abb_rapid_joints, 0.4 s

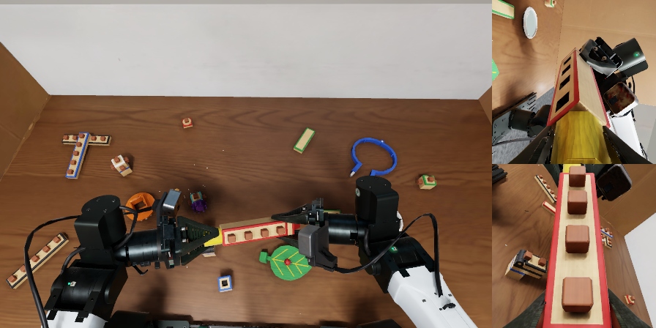R joints 13 62 35 -11 -68 -75, 212 -45 225, 9 97 -23, 78 7 62, 31. L joints -4 43 32 -22 72 -64, 180 82 252, 23 -96 -18, 13 -15 98, 29. Camera 54 4 754, 49 3 -87, 3 -100 -2
T_ROB_R: MoveAbsJ [13.1,62.0,35.4,-10.7,-68.5,-74.5], vmax, fine, tool0;
T_ROB_R: g_MoveTo 31.4;
T_ROB_L: MoveAbsJ [-3.5,42.9,31.8,-21.9,71.7,-63.6], vmax, fine, tool0;
T_ROB_L: g_MoveTo 29.0;

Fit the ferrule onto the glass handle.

T_ROB_R: MoveAbsJ [13.4,61.5,35.9,-12.9,-70.6,-74.7], vmax, fine, tool0;
T_ROB_R: g_MoveTo 0.0;
T_ROB_L: MoveAbsJ [-3.3,43.3,32.3,-23.7,74.0,-63.0], vmax, fine, tool0;
T_ROB_L: g_MoveTo 0.0;
